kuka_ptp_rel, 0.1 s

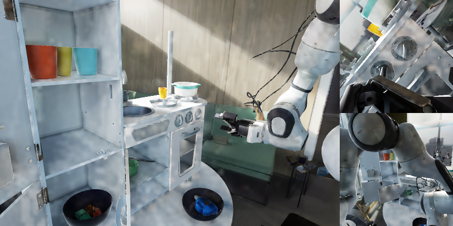R joints -56 21 12 -135 125 110 66, 569 -294 392, 100 9 -2, 5 -65 -76, 88. Camera 46 472 672, 72 -64 -27, -66 -75 4

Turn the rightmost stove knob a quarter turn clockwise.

PTP_REL {A1 0.06, A2 0.03, A3 -0.06, A4 0.00, A5 -0.03, A6 -0.06, A7 0.00}
